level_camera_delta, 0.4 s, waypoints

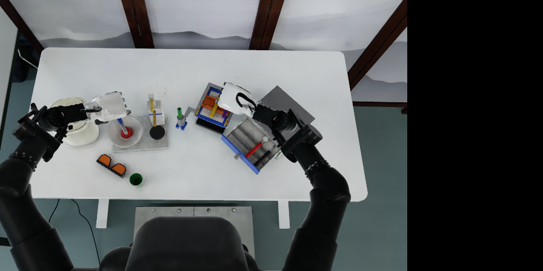R 95 1021 502, -16 98 7, -90 -18 40, 11, tips -54 130 174, -62 167 193, -61 125 142, -81 131 131, -100 135 121. L -277 1020 457, 1 100 0, 92 0 40, 63, tips 43 97 194, 49 185 206, 49 121 147, 71 121 140, 92 120 134. Camera 1165, 1 93 36, 100 -1 0

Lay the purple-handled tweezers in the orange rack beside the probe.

R497516500500501501489i500500500m500500500 L500500500500500500503t500500500i500499500
